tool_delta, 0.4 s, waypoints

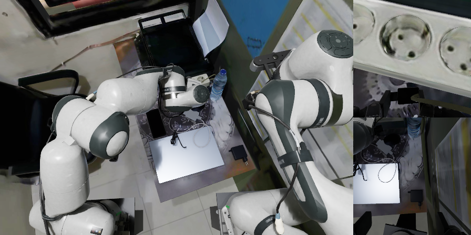R 273 670 318, -3 99 13, 97 0 24, 89. L 20 1073 523, -21 91 35, 85 -1 53, 42. Camera 1135, 0 93 38, 100 0 0

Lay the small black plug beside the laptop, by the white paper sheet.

R500500500500500500501 L489503495503499495459
